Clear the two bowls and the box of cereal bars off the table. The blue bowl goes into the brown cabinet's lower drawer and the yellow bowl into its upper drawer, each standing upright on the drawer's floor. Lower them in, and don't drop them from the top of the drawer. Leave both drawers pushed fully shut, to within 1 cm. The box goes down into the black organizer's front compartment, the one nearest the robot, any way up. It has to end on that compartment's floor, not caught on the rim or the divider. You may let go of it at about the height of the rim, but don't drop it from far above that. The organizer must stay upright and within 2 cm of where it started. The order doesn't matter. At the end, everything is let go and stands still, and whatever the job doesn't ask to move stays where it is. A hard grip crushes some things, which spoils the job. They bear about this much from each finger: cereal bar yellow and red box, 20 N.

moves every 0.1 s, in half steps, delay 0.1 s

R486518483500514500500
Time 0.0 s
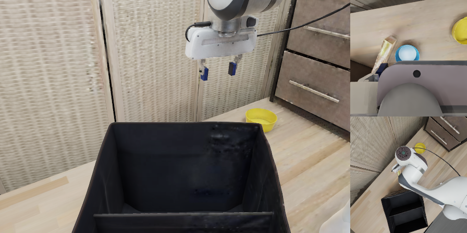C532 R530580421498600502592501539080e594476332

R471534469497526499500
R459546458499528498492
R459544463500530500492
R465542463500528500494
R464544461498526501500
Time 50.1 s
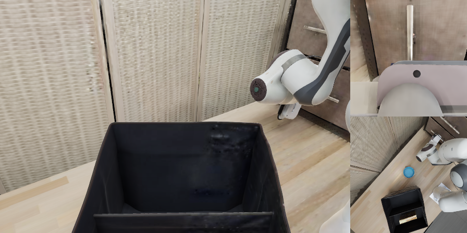C532 R627613461584526548523404513042e598493379

R506502506
R508500506
R511502507
R511502507
R506502505
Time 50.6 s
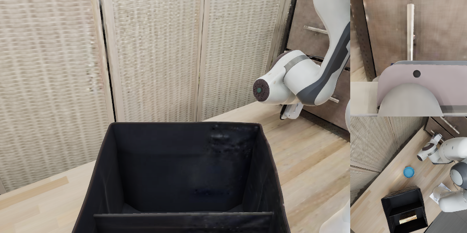C532 R630613463584526548523404513042e598494380

R501500502500500500495
R496498501500500500495
R496498501500500500490
R496498501500500500490
R497498499500500500490
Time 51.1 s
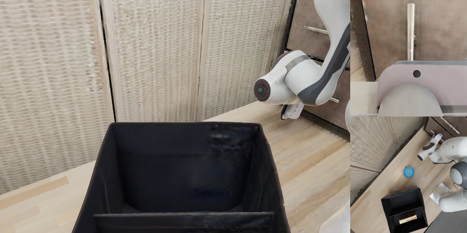C532 R630613463584526548523404514029e599494380

R497498499500500500490
R497498499500500500490
R497498499500500500490
R497498499500500500491
R497500499500500500493
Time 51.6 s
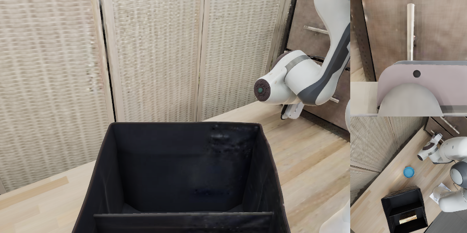C532 R630613463584526548522403513010e599494380

R497502499500500500494
R497504499500500500495
R497504499500500500495
R497504499500500500495
R497504499500500500505
R497504499
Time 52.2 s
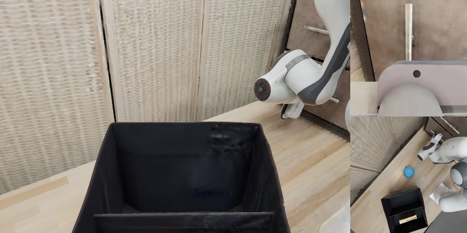C532 R630613463584526548522403513009e599494380

R497504499
R497504499
R497504499
R497504499
R497504499
R497504499
R497504499
R497504499
R497504499
R497504499
R497504499
R480504490499500503500
R462506479497500505500
R442506468494500508500
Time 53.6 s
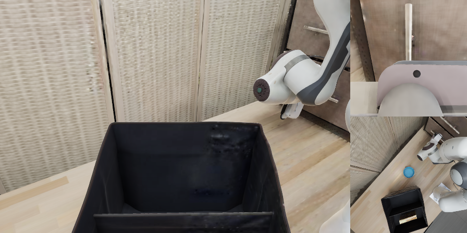C532 R627613462584527548523404513009e598493379

R436506464493500511500
R436506464492500513500
R436506464492498513500
R434506464492498513500
R434506464492500513500
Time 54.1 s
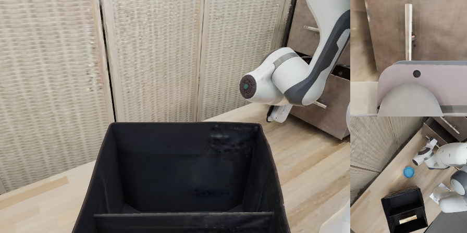C532 R612613452581537546532407518010e593489373

R434506464492500513500
R437506468492500513500
R460506481495498510500
R465506484494498508500
R466506486494498508500
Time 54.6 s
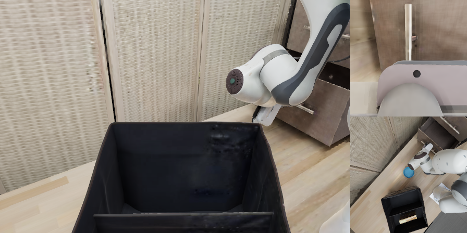C532 R599614445577546544539411523010e590486368

R458506480495500510500
R469506487496500508500
R476506491495498506500
R479506492495498506500
R477506493496498508500
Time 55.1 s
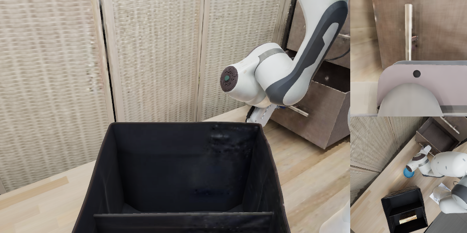C532 R593614442576549543543413525010e588486366

R479506494497498505500
R482506495
R479506494497498505500
R479506494497500505500
R484504497497500505500
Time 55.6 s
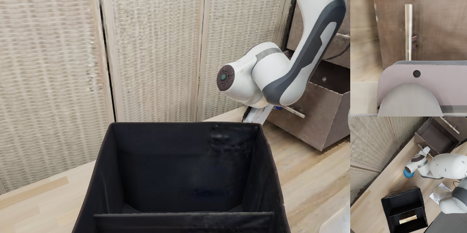C532 R590614440575551542544414526010e588485365

R492504501
R494504502499498503519
R494504502499498503519
R499500504501500502510
R504494505
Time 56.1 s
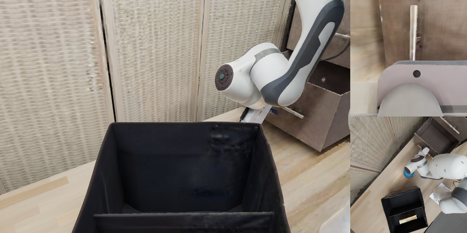C532 R588615439573553542546415527027e587485365

R504496505
R503496503
R503496503
R503496503
R503496503
R503496503
R503496503
R503496501
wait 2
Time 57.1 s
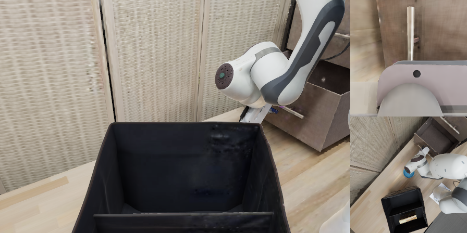C532 R588614439574553542546415527027e587484363

hold
R479486488
R459472475
R440476458493504517500
R443492453486510530500
R461508462484510536500
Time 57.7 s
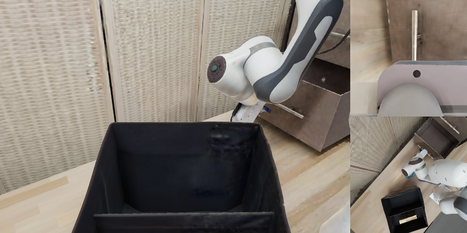C532 R577611433567564537557423529027e586482357

R469516468486510534500
R468520466486510536506
R467514469486510536506
R467514469486508534505
R469516468486510534500
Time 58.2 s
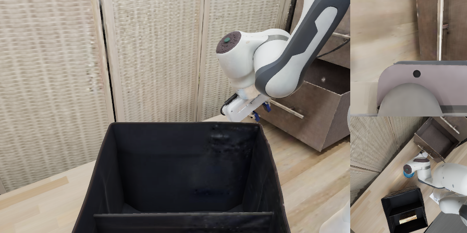C532 R568615425545586523581449531034e587479350

R467516469486510536500
R467514469486508536500
R468514466486510534505
R468516466486510534505
R467514469486508536500
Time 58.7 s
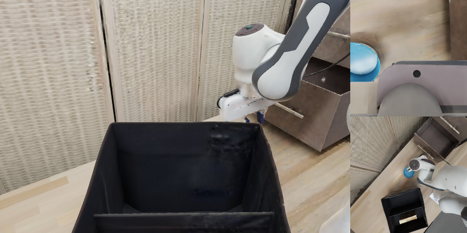C532 R560620417516598509595482527039e588478348

R464514467486508536500
R466516471487508531500
R469518476490506526500
R477520482492504521500
R485514486494504514500
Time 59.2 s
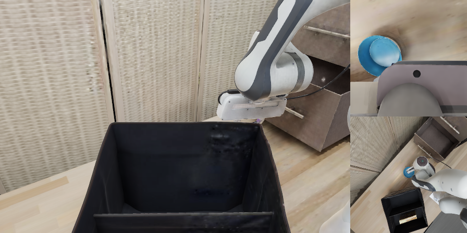C532 R553624410490600500597509521039e587479349

R489512491497502509505
R491514497495500506505
R492518496495502506500
R491516499498502507500
R491514497498502507500
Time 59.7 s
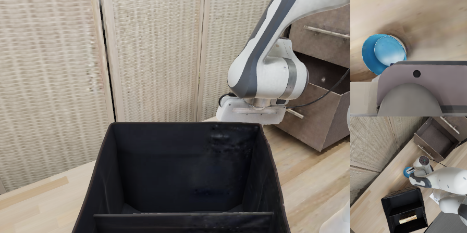C532 R551627409484599497597516519043e586480353

R492514494497500505500
R495508497
R496504499
R496502499
R496502499
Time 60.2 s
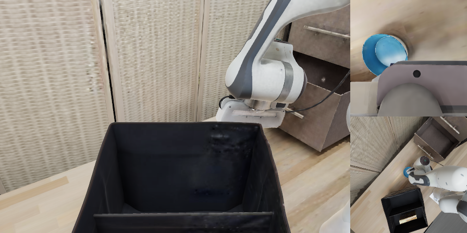C532 R550629409482598497597518519043e587481356

R497502499
R497502497
R497502497
R497502497
R497502497
R497502497
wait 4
R494530500
R489558499
R489570499
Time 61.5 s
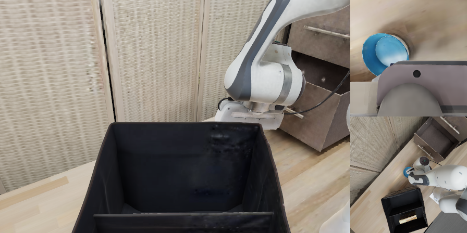C532 R548636408482598496597519519043e586484362

R492558502
R495524504500500500460
R496506501500500500460
R501496502502500499472
R500498500500500500492
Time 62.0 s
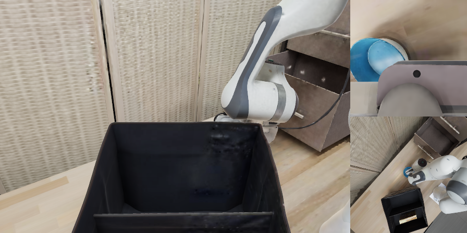C532 R547642408482598496597519518001e586490373

hold
hold
hold
R500460500
R502424499
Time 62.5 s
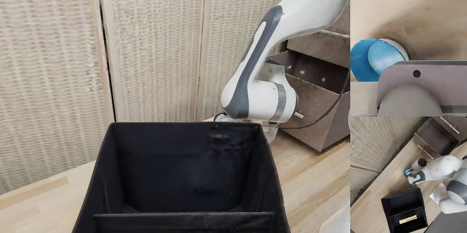C532 R547640409481598496596519518001e586488368

R503402497
R502412493
R499452496
R502480499
R504502499
